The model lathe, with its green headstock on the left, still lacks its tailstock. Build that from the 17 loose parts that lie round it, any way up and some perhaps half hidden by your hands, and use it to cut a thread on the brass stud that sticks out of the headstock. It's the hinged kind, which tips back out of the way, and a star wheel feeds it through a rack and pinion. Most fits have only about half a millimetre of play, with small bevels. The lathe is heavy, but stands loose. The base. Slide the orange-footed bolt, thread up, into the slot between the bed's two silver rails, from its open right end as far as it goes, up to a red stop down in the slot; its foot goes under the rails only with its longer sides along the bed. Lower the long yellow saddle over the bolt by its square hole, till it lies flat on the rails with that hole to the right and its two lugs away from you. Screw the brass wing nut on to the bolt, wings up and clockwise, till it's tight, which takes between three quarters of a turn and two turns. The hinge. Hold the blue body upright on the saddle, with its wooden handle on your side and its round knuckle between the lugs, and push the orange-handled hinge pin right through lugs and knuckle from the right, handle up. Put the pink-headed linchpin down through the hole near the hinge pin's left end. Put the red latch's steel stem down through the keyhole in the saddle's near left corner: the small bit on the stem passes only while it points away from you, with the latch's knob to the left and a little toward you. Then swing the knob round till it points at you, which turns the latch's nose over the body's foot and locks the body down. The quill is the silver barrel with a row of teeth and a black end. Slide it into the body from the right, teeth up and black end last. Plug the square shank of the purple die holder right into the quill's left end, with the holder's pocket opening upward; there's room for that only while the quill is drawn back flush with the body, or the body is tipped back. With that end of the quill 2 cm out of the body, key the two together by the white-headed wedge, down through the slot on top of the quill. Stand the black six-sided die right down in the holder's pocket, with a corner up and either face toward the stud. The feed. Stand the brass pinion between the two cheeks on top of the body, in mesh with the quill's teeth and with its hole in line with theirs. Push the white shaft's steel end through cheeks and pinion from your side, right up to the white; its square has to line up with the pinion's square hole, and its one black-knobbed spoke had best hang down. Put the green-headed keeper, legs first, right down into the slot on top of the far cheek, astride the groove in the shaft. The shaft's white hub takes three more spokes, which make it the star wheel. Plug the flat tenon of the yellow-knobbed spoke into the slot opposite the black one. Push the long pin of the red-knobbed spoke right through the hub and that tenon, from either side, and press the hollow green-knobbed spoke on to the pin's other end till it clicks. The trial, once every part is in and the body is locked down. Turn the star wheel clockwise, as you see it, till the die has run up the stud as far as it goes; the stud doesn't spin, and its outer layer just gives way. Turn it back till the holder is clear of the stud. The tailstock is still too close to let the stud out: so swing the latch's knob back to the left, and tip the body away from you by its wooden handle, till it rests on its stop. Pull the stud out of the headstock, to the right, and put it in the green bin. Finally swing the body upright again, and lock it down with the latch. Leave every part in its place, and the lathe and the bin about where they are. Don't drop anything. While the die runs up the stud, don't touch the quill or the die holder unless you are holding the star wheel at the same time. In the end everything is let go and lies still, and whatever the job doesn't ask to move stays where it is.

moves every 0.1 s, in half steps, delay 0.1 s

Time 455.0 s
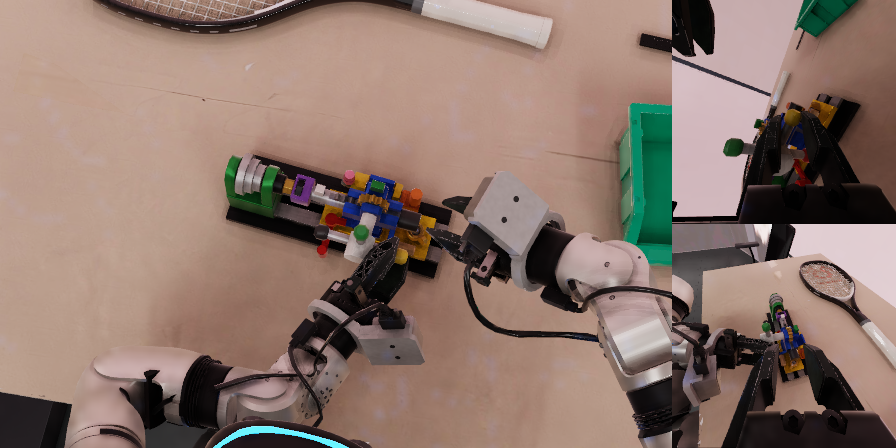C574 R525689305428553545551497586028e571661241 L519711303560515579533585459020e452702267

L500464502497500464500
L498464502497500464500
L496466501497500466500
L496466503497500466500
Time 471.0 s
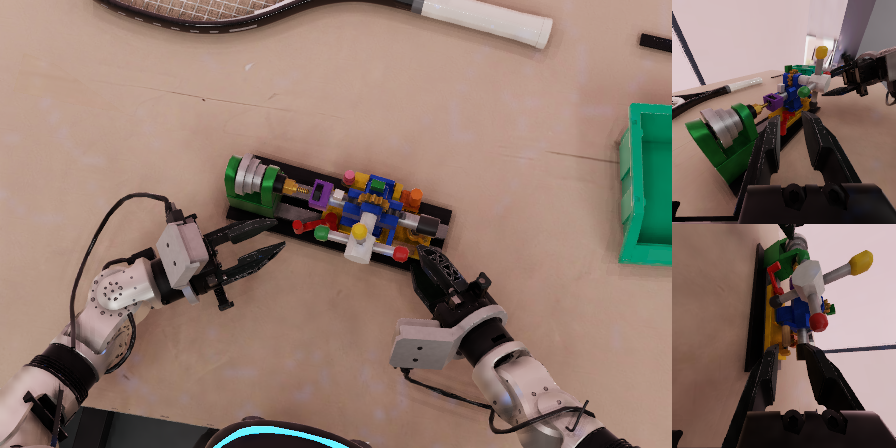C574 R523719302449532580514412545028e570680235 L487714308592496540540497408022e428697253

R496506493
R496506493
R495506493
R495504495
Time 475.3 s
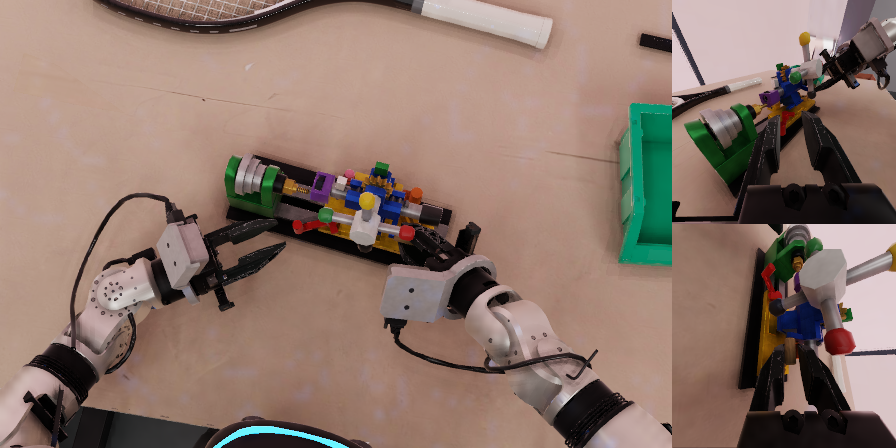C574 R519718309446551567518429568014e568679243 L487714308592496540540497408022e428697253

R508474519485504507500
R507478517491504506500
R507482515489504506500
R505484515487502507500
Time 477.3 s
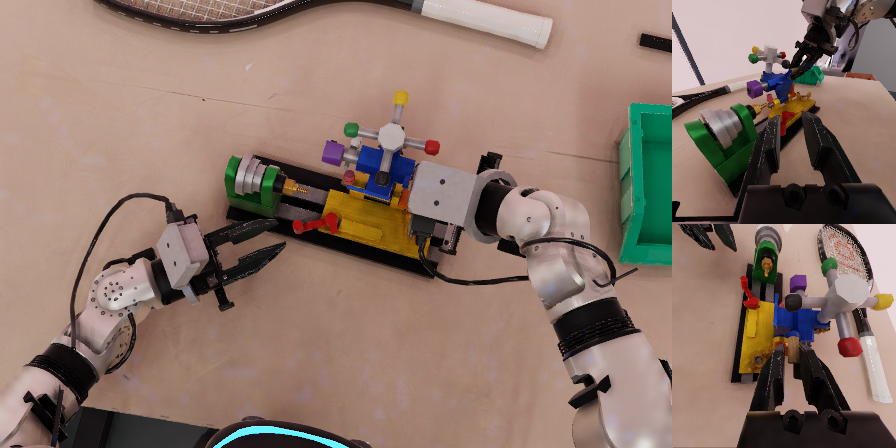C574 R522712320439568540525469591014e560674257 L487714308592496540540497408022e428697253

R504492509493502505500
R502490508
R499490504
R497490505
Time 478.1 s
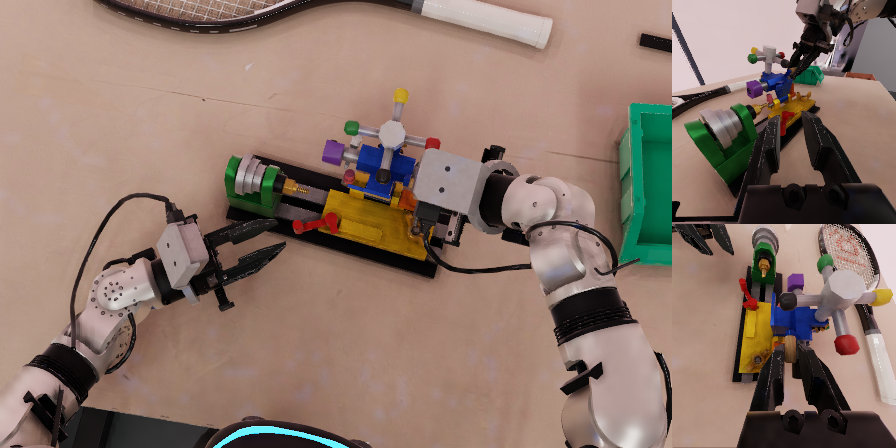C574 R523711321438569537527474593014e558674259 L487714308592496540540497408022e428697253

R500496502
hold
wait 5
L474496501500484500500
R500500500 L447492500500470500500
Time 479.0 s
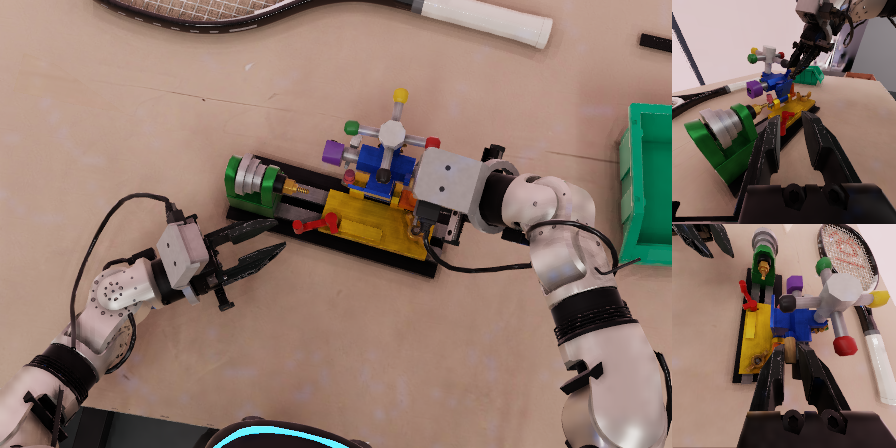C574 R523711321438569538527474593014e558674259 L486714307591497542542497409022e427696251

R500500500500500500506 L431482502502460500500
R500500500500500500506 L432472508506458499500
R507492495 L457476509506472499500
R515482491 L481482508506488499500
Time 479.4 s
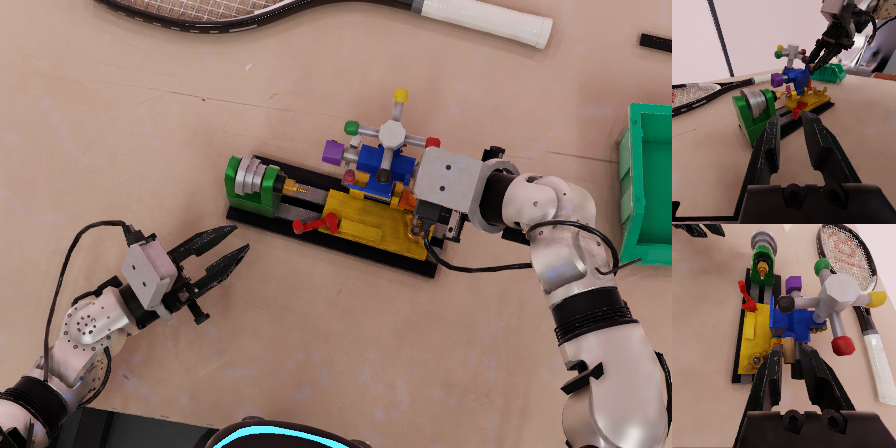C574 R523711321438568538527473592019e559673258 L476713307581498559559497419022e422694245

R515466483500500498518 L495488505
R508456480500500498518 L496494503
R476454484500502492510 L496496503
R443458489502502489500 L498498502
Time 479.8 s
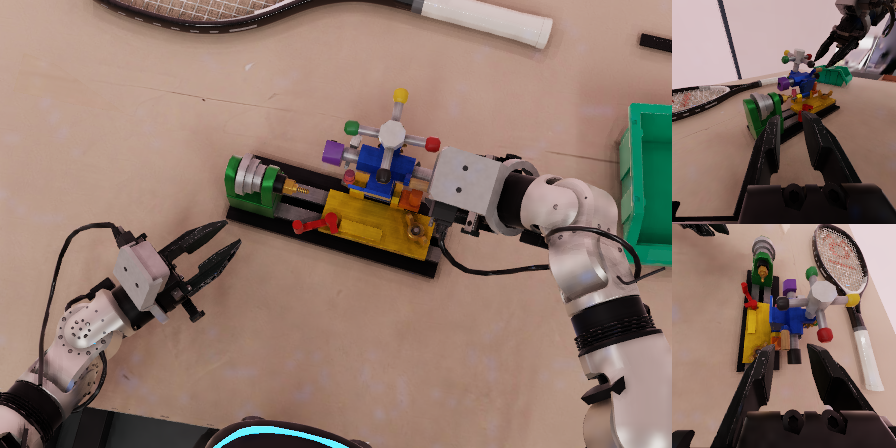C574 R526704319440569540528471592036e561670257 L475712308579497562562498421022e422693244

R429466492501504485500
R427488490501506484500
R420504489500506482500
R423512491500506480500
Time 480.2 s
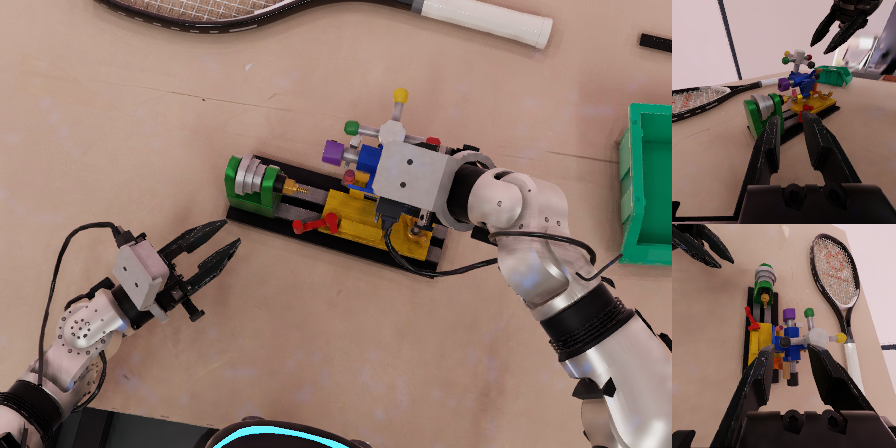C574 R514697319446572544527466590036e559665259 L475712308579496562562498421022e422693244

R429524494502506479500
R442534495502508481500
R452536495501508485500
R463528497502506487500
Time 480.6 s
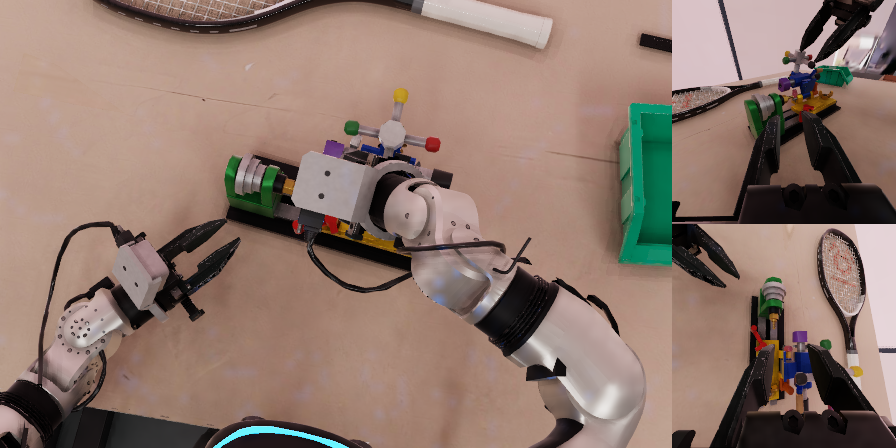C574 R500700317454576546526461589036e551666266 L475712308579496562562498421022e422693244

R473524499502504489500
R480524500502504491500
R486522501501504494500
R488522500501502494500
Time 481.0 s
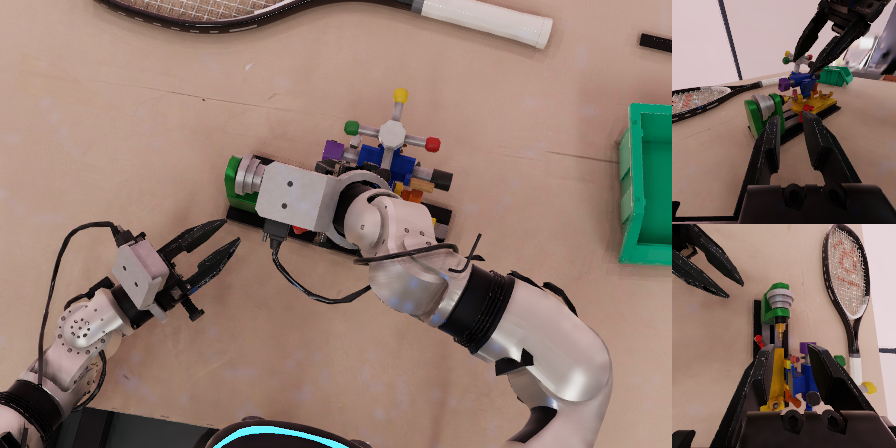C574 R495703317459577548525459588036e546667268 L475712308579496562562498421022e422693244

R492522502499502494500
R492522500
R492522502501502494500e484520503
R492520502e484522503
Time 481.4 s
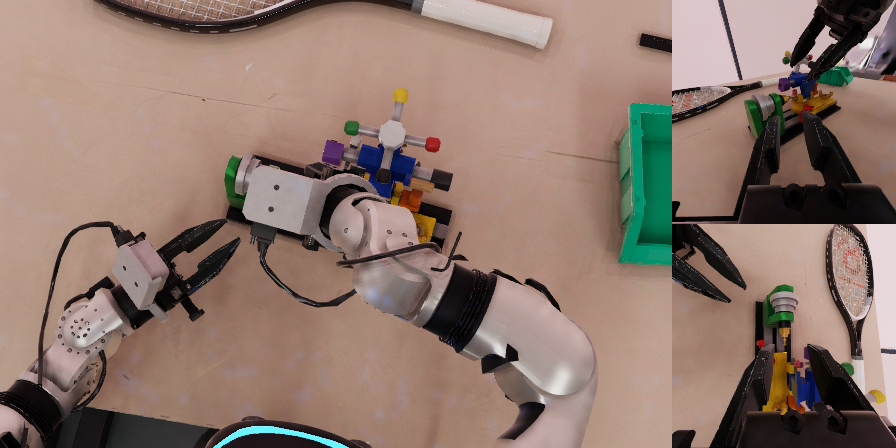C574 R492706317461578548525459588036e543669269 L475712308579496562562498421022e422693244

R496514503
R501504504
R500504502
R500506500
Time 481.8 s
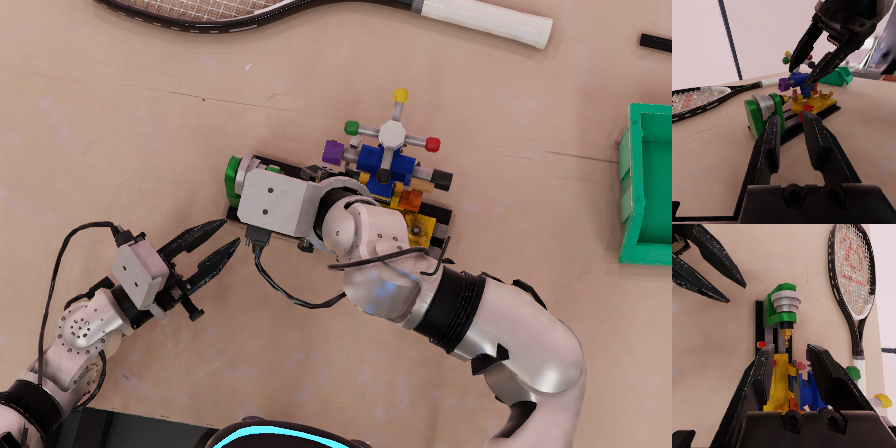C574 R492707317462578549525458587036e542670270 L475712308579496562562498421022e422693244

R498506500
R500506500
hold
hold
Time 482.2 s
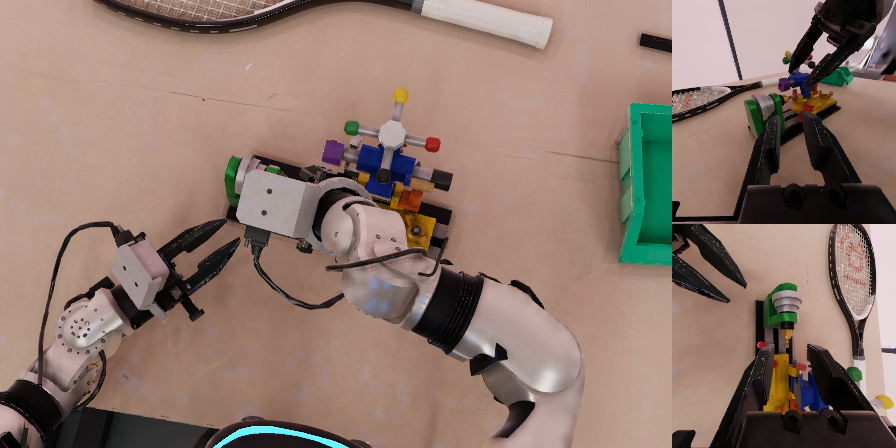C574 R492708317462579549525458587036e542671270 L475712308579496562562498421022e422693244

hold
hold
hold
R493514507
R489528515
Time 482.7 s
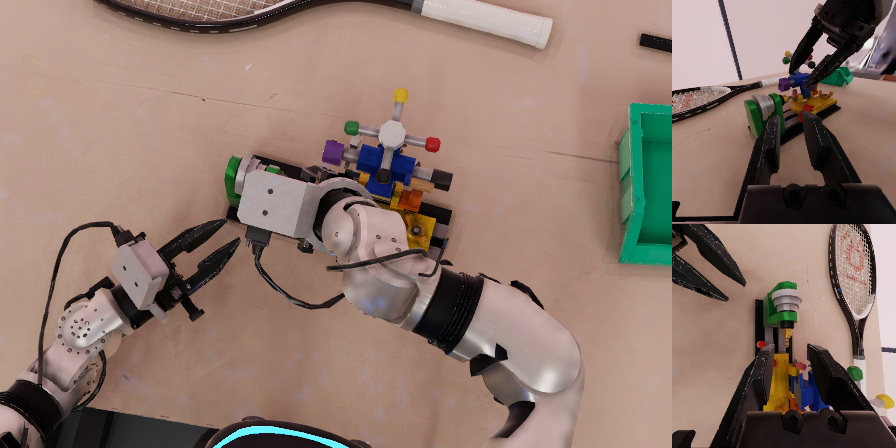C574 R492708317462579549525458587036e541671270 L475712308579496562562498421022e422693244

R493524514
R497526515
R495524513
R493526514
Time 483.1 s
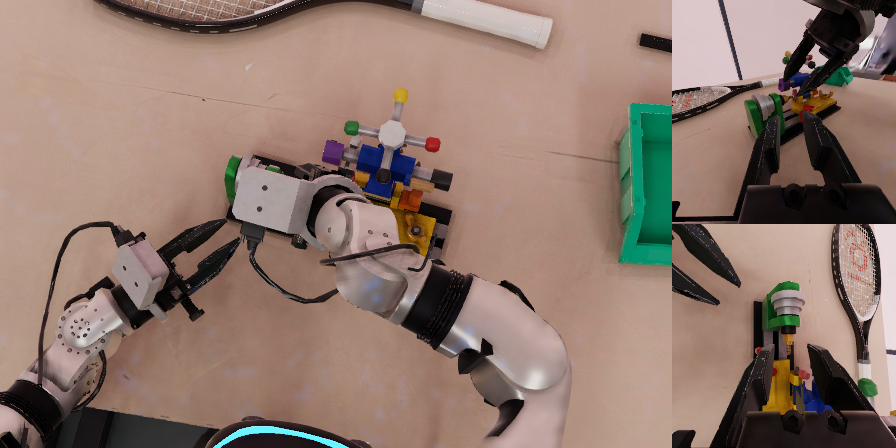C574 R490712319462579549525458587036e539673270 L475712308579496562562498421022e422693244

R498518511
R500514508
R497516507
R495514505
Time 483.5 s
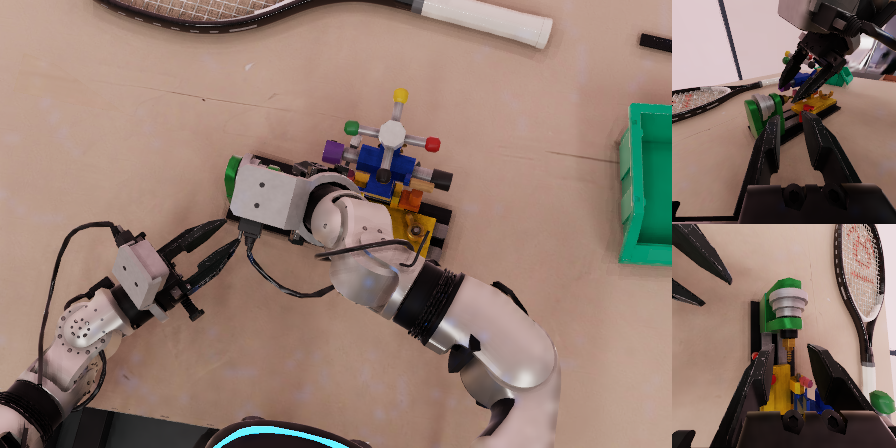C574 R489715321462578549525458587036e537675270 L475712308579496562562498421022e422693244

R495516507
R498516509
R497514507
R499508504
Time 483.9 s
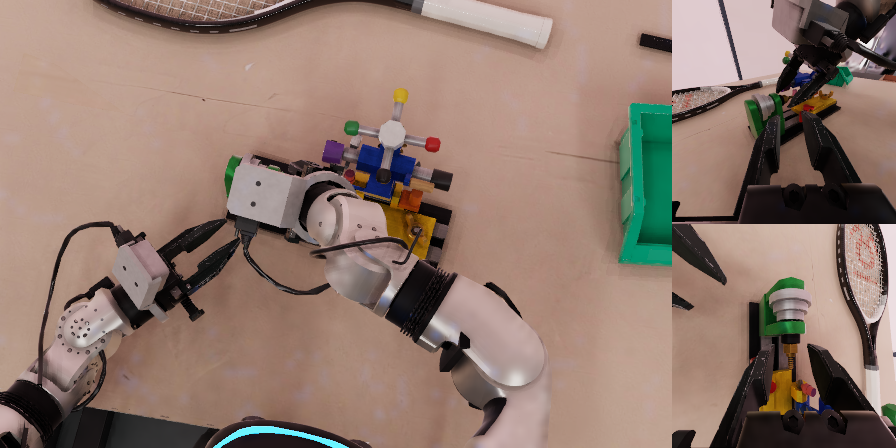C574 R488717322462578549525458587036e536675270 L475712308579496562562498421022e422693244

R500506500
R500504500502500498464
R500504500502500498464
R500502498502500498477
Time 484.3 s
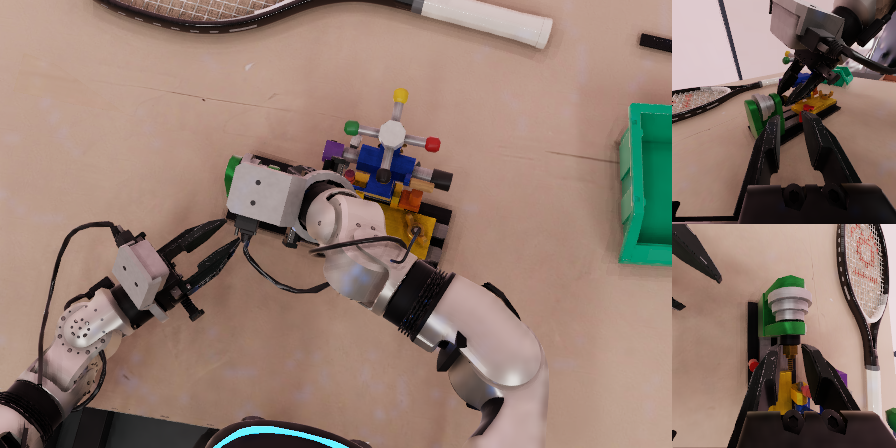C574 R488718322463579549526458587015e535676270 L475712308579496562562498421022e422693244

R498500500502500500486
R498500500502500500486
R498500500500500500486
hold
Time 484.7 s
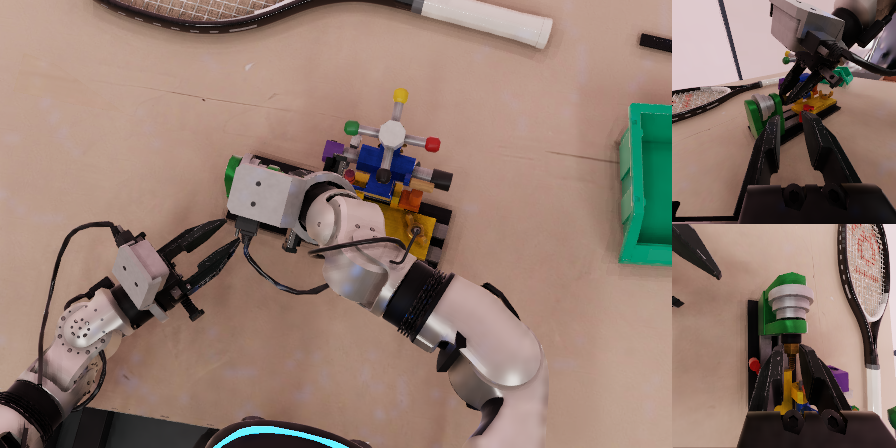C574 R488718322463579549526457587015e535676270 L475712308579496562562498421022e422693244

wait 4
R504500497
R509500496
R515500495
R515500495
R515500495
R515500495
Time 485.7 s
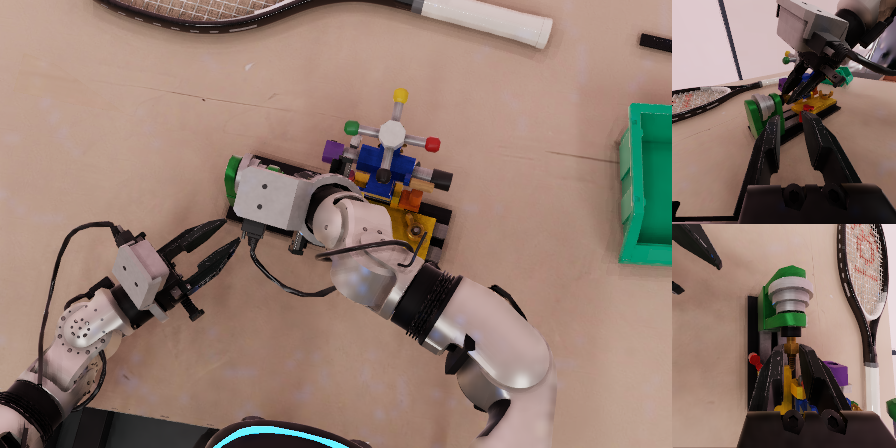C574 R490718322463578550525457587015e537676270 L475712308579496562562498421022e422693244

R517500494
R515500495
R515500495
R517500494
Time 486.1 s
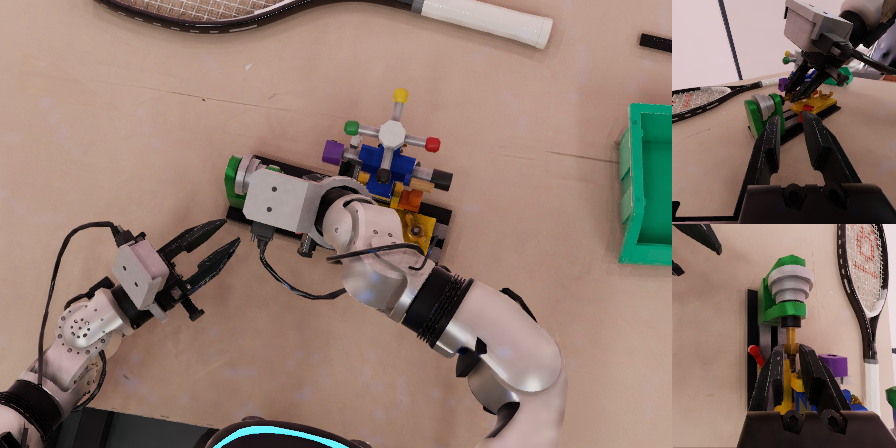C574 R492718321463578550525457587015e540676269 L475712308579496562562498421022e422693244

R519500494
R516500497
R515500495
R517500494
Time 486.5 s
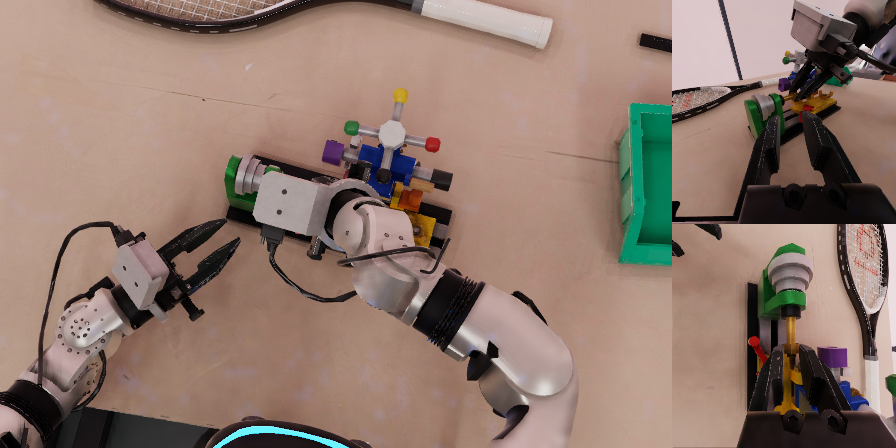C574 R495718320463578550525457587015e542676268 L475712308579496562562498421022e422693244

R519500494
R516500497
R507500496
hold
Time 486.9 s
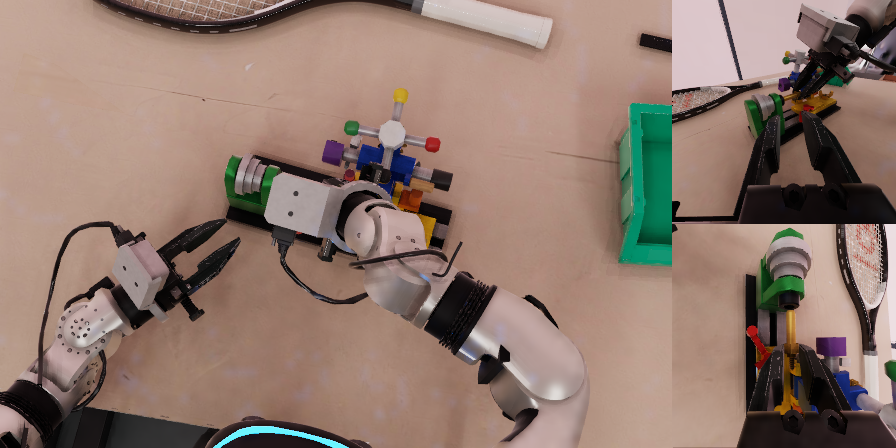C574 R498718320464578550525456586015e544676267 L475712308579496562562498421022e422693244

hold
hold
hold
hold
hold
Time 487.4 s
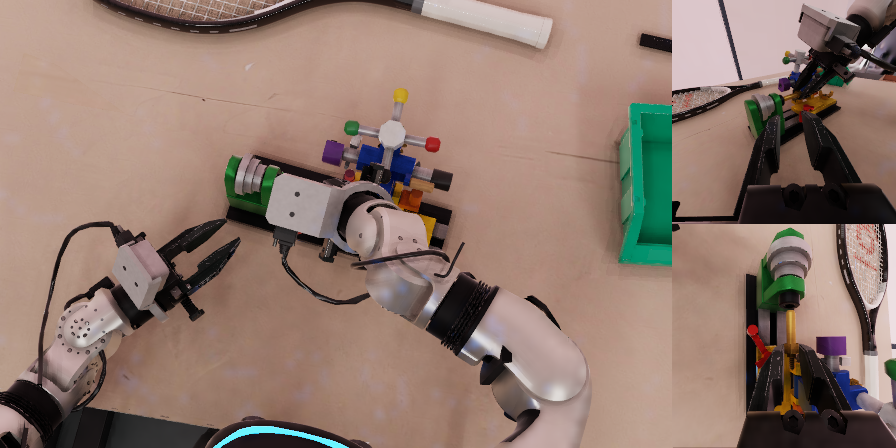C574 R498718320463579550525457587015e545676267 L475712308579496562562498421022e422693244

R504488497
R507476495502500500490
R514456487
R515440483504500497490
R540434467502502487490
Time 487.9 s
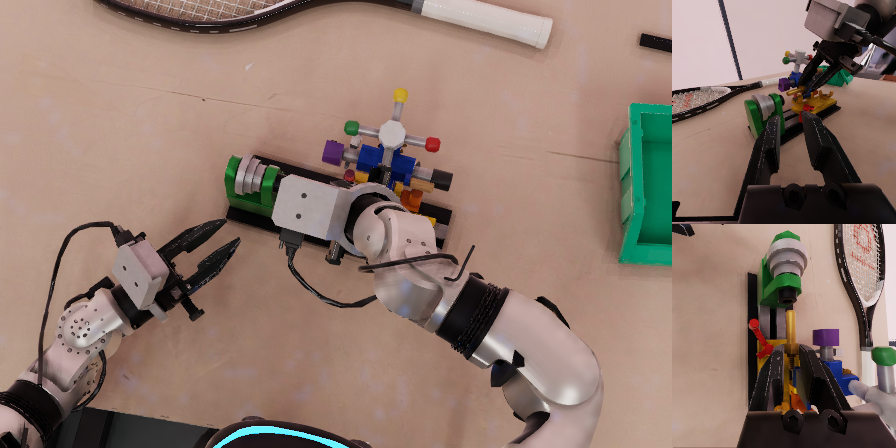C574 R501713318465579550525456586015e548672266 L475712308579496562562498421022e422693244

R564434454500504478490
R579448458499504474490
R574464465497502474490
R570476472497502476490
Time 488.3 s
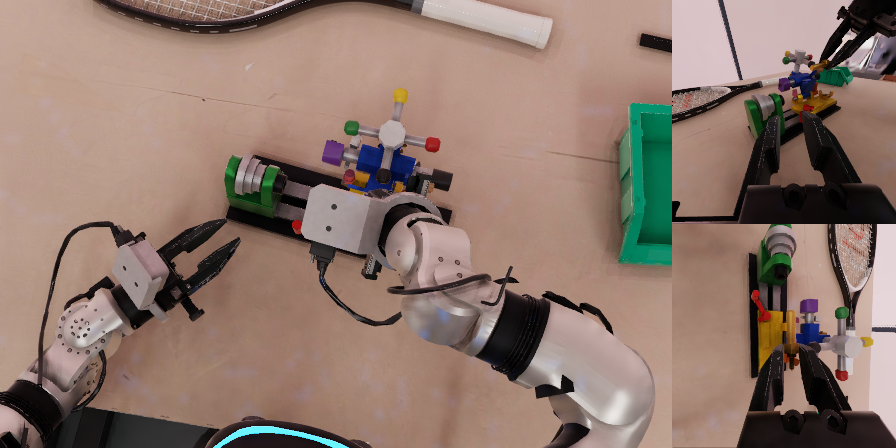C574 R513703311476583551522454586015e555664263 L475712308579496562562498421022e422693244

R575482477497504474490
R578484482497504474490
R581486488499504474490
R582490494501504473490
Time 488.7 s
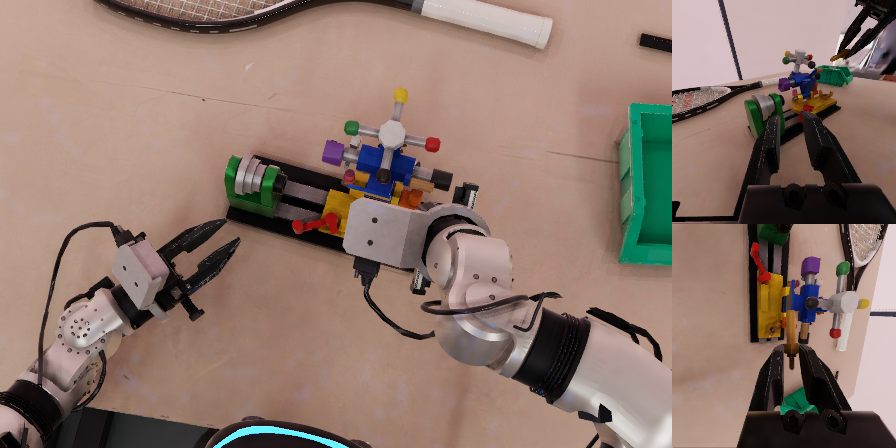C574 R527700307490587549517453587015e560657258 L475712308579496562562498421022e422693244

R582494494501504473490
R583494498501504473490
R586496499501504473490
R588498503501504473490
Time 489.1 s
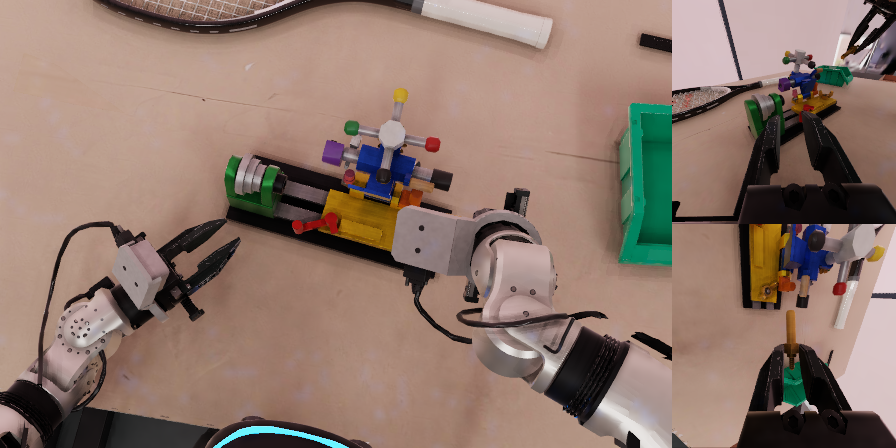C574 R540699305504588548512452587015e564653252 L475712308579496562562498421022e422693244

R589500505501506473490
R592504510500506471490
R592506512500504471490
R593506514500506471490
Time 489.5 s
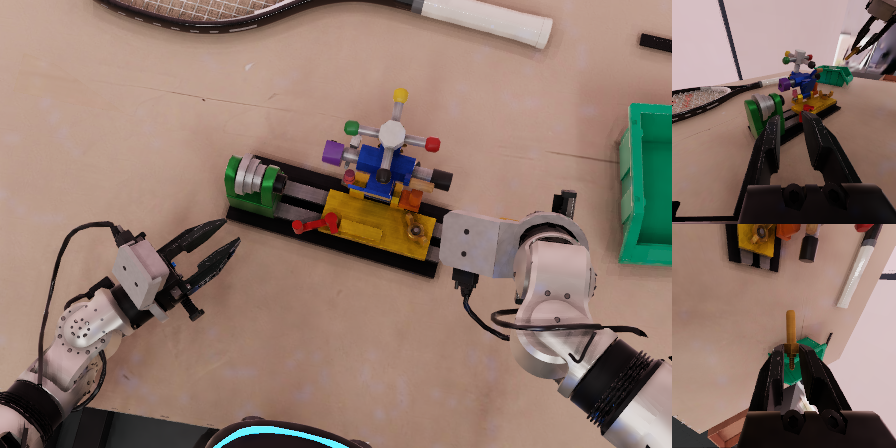C574 R553700305516587547507452587015e566652248 L475712308579496562562498421022e422693244

R593508514501506473490
R593512516501506473490e507518495
R580510512502506477490e507518496
R560502512502504481490
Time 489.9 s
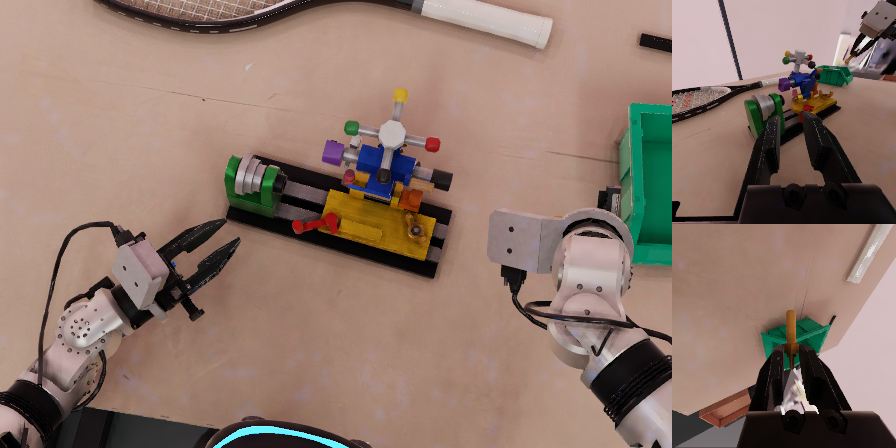C574 R567703307528585545502452588015e567653246 L475712308579496562562498421022e422693244

R542492516505502487490
R539500511502504489490
R538506509502504489490
R536506509502502487490
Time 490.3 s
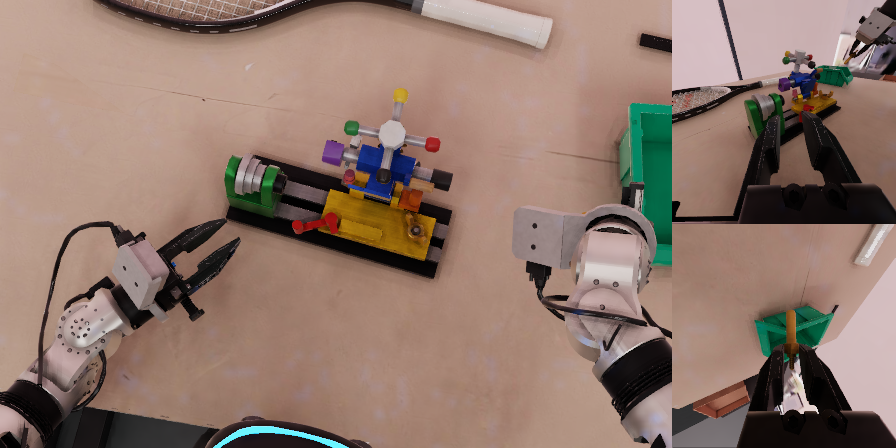C574 R573703308534582545500452587015e568654246 L475712308579496562562498421022e422693244

R535506509502502487490
R535506509500502490490
R535506509500504490490
R536506509500504490490
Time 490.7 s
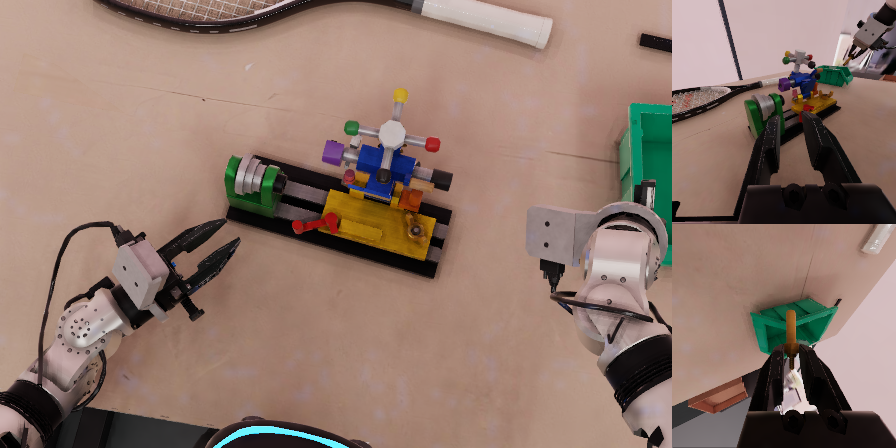C574 R578705310538581545499452588015e567656247 L475712308579496562562498421022e422693244

R535506509502502489490
R536508509502502489490
R535506509502502487490
R535508509500502488490
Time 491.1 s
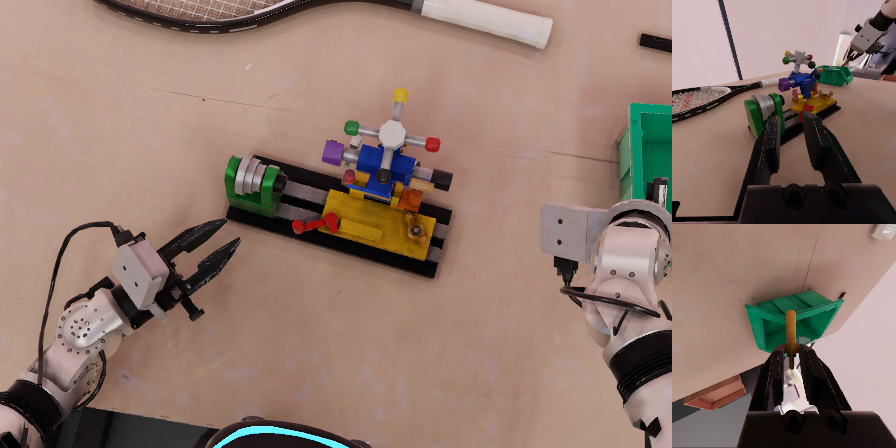C574 R582707311541579545497452588015e567657248 L475712308579496562562498421022e422693244

R535508509500504490490
R535510511500504490490
R533510512502504489490
R526504509502502491490
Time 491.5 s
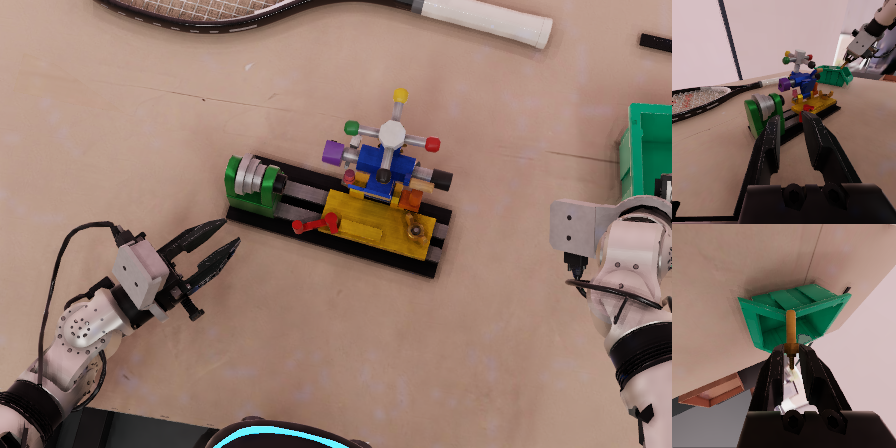C574 R585709312545578544496452588015e566658250 L475712308579496562562498421022e422693244

R526504507500502492490
R524504507500502492490
R526506507500502492490
R525506503500502492490
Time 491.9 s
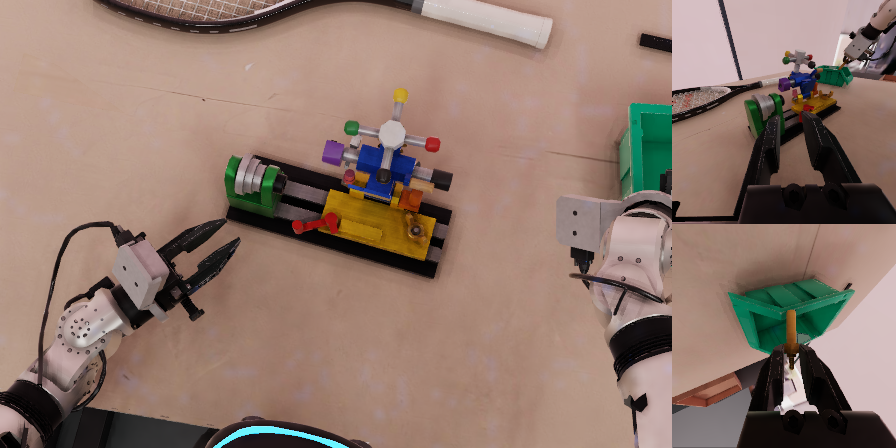C574 R588710314547576545495452587015e565660251 L475712308579496562562498421022e422693244

R525508503498502492490
R525510503498504492490
R522510500497504495490
R518508496497502495490
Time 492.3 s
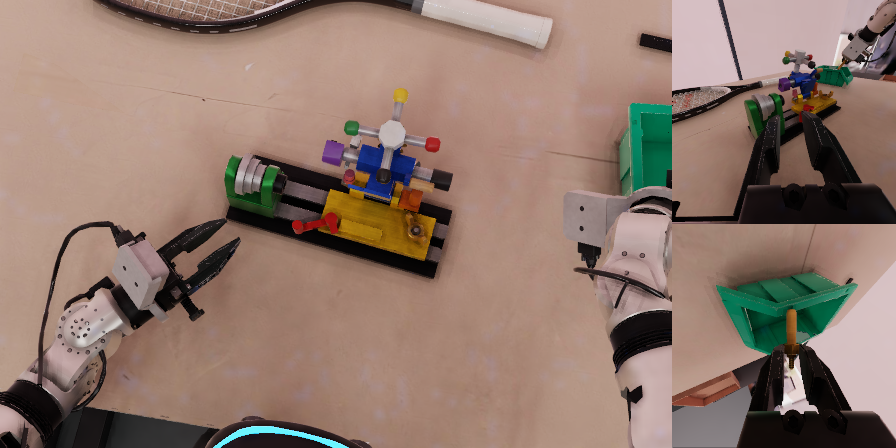C574 R590710316549575545494451587015e565661253 L475712308579496562562498421022e422693244

R513508493
R513508493
R511508494
R513508491
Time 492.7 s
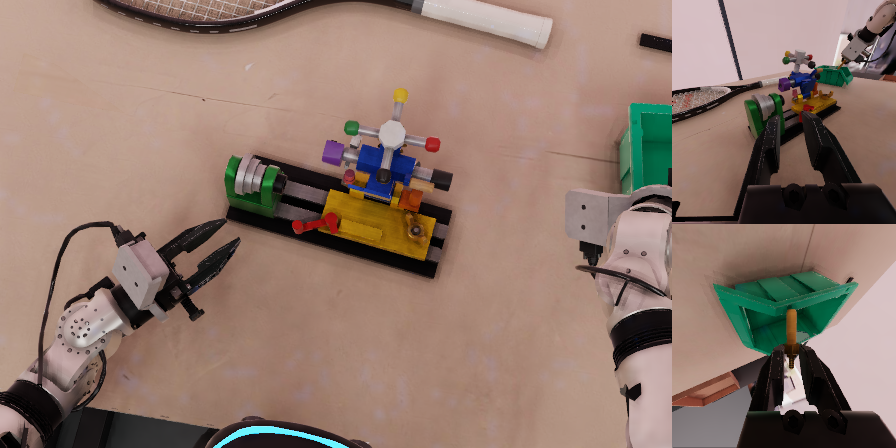C574 R591710316549574546494451587015e565661253 L475712308579496562562498421022e422693244

R511508492
R511508492
R511508492
R511506492
R511508492
R511508492
R511506492
R513512491495500497490
R515518491495496497490
R517522493495494497490
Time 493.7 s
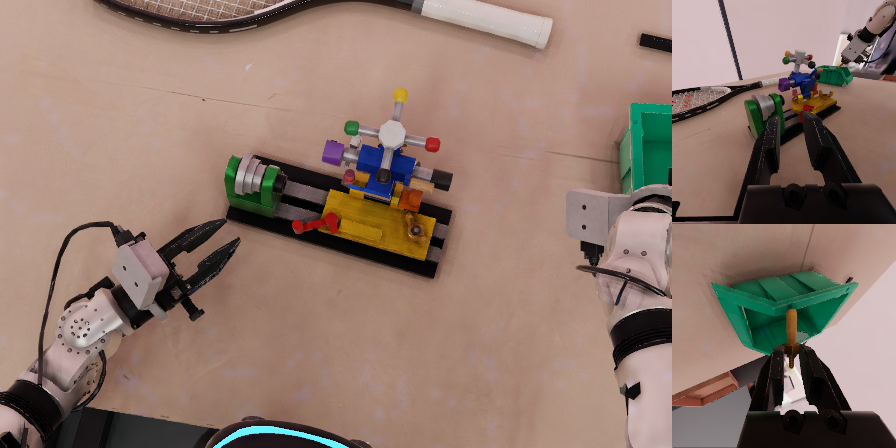C574 R591711316549574546493450587015e565661253 L475712308579496562562498421022e422693244

R516526491495492497490
R518528488493492497490
R516530487491492498490
R515530485489494498490
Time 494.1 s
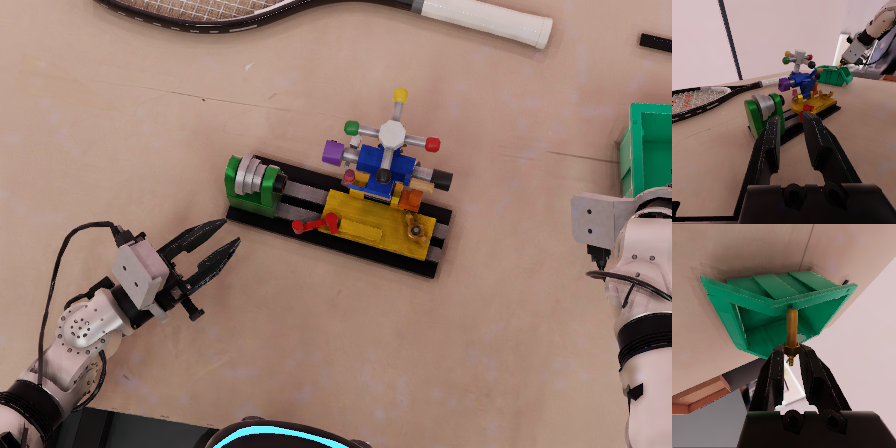C574 R592712318547572551487449585015e565662253 L475712308579496562562498421022e422693244

R517534482489496498490
R516536480489496498490
R516538480487496498490
R516540478487496498490
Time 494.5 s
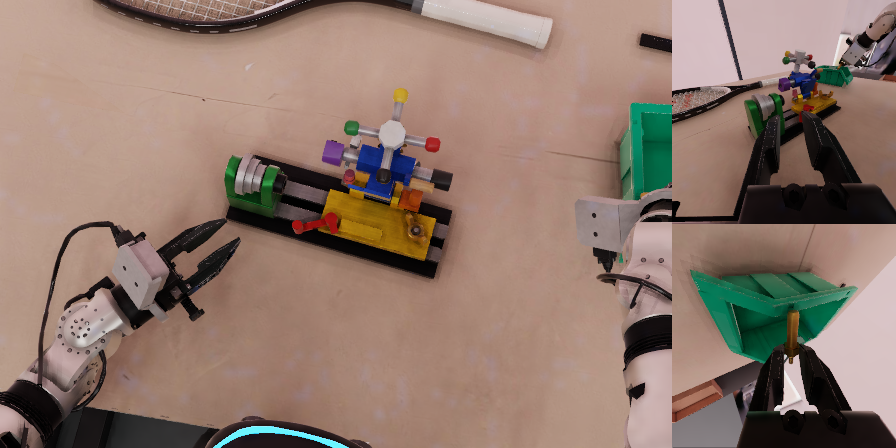C574 R594713319544571555483447583015e565664253 L475712308579496562562498421022e422693244

R518542476485496499490
R500500500500500500490
R500500500500500500490
R501504496
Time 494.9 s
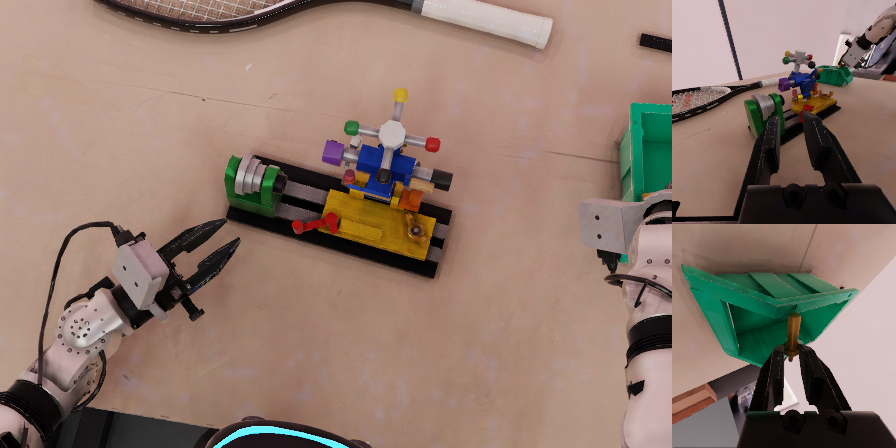C574 R594714319543571556480447582015e565664253 L475712308579496562562498421022e422693244

R502506498
R503506495
R503506495
R503506495
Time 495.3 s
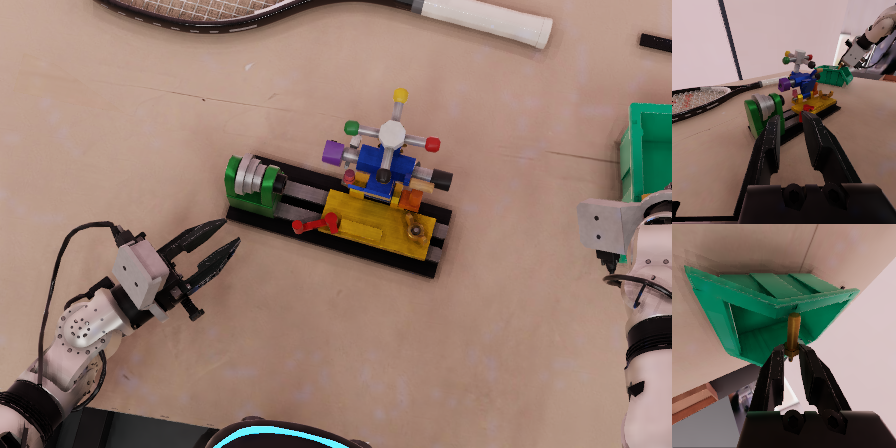C574 R594714319543571556481447583015e565664253 L475712308579496562562498421022e422693244

R503506495
R501506496
R501506496
R505498495
R507492496
R520492496
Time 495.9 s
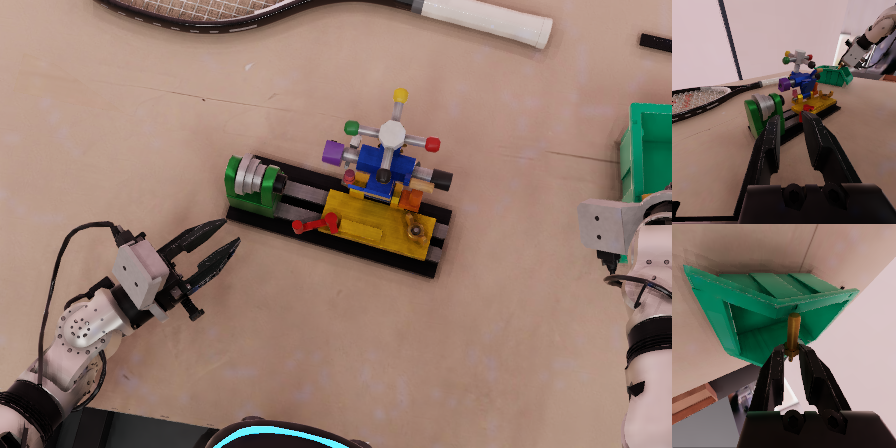C574 R594714319543571556480447582015e565664253 L475712308579496562562498421022e422693244

R530492496
R534492495
R523488502
R516486507504492491490
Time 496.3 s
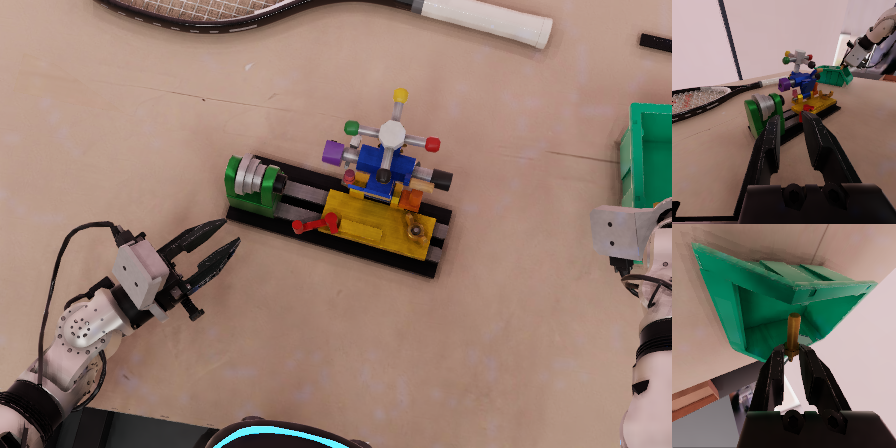C574 R598715317542573553481450584015e565665253 L475712308579496562562498421022e422693244

R514488507501484485490
R511488506500472478490
R509488504498468472490
R505488505498464470490
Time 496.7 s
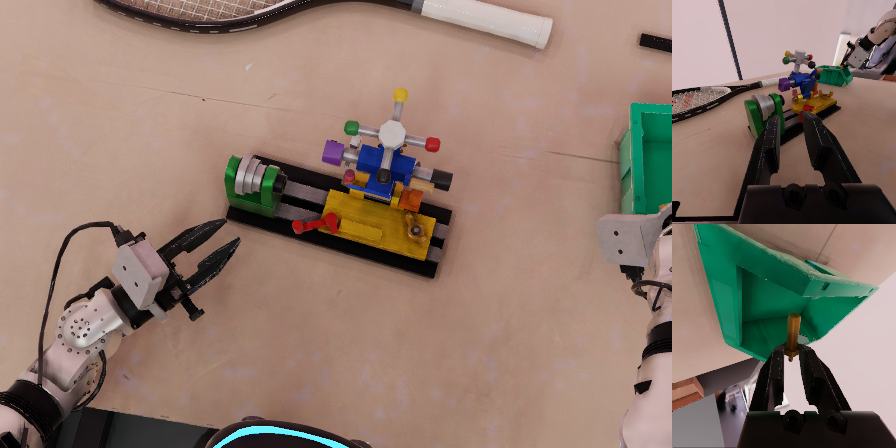C574 R599715318542571557467453582015e565665253 L475712308579496562562498421022e422693244

R503490505496464470490
R503490505498462470490
R503488505498462470490
R503486505498462470490
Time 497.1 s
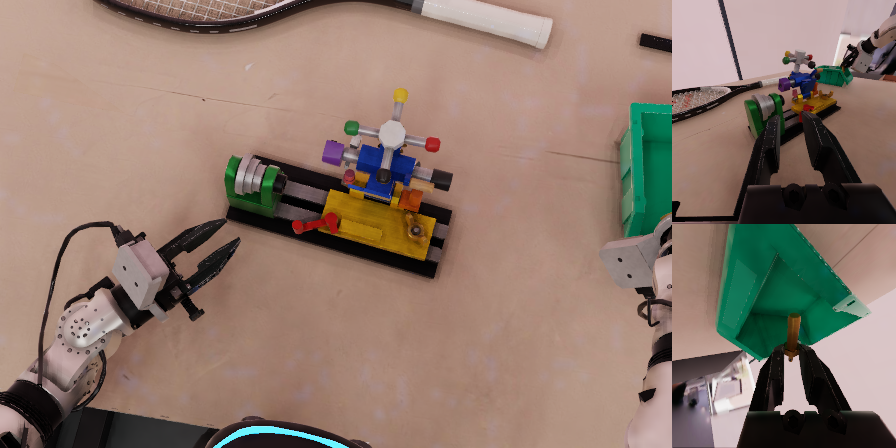C574 R599716317539566564440465572015e566665251 L475712308579496562562498421022e422693244

R501486506498464468490
R502484508498464468490
R502482510500462469490
R504482509500462469490
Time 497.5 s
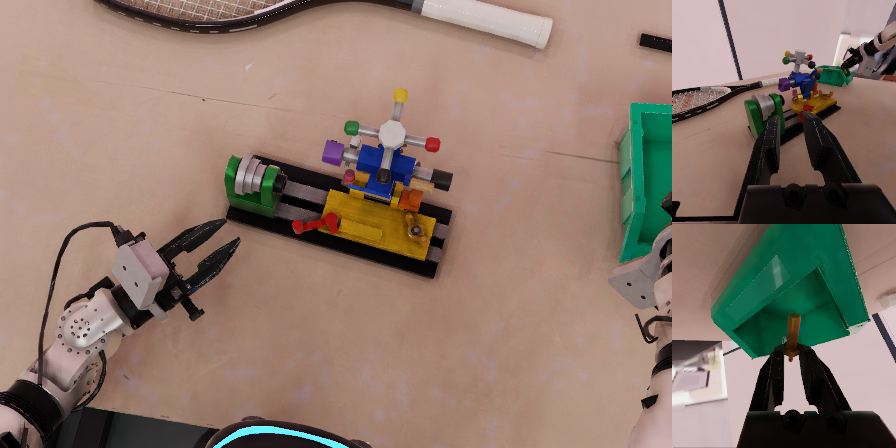C574 R599717317535564569423478560015e566665250 L475712308579496562562498421022e422693244

R506480509500462467490
R507480507500464467490
R507482507500464467490
R508480509502476477490
